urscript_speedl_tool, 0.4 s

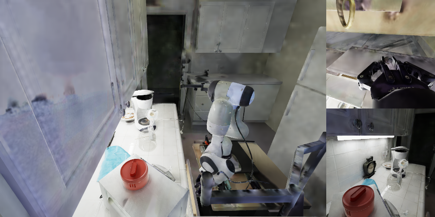R 214 931 651, -42 88 22, -1 24 -97, 33. Camera 999, 0 45 89, 100 0 0

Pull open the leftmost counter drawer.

speedl(in_tool([0.056, 0.000, -0.022, 0.00, 0.20, -0.01]), a=5)
rq_move(254)
